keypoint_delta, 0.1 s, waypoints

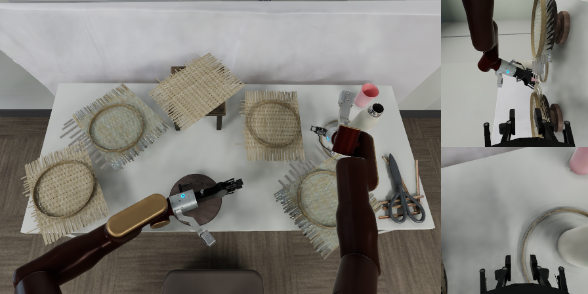R 415 938 486, 14 82 56, 97 0 -25, 29. L 79 850 250, 94 0 34, 0 100 0, 29. Camera 994, 3 91 40, 100 -3 0

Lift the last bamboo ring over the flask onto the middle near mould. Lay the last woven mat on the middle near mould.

R509503516493509487502508485 L467490531494505516494496515
